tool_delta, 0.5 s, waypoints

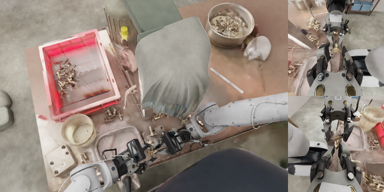R 45 795 106, -82 39 -41, -45 0 89, 11. L 24 776 94, 83 38 41, 45 -1 -89, 37. Camera 937, 0 92 38, 100 0 0

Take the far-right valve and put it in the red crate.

R500500500500500500511 L500499500500500500463
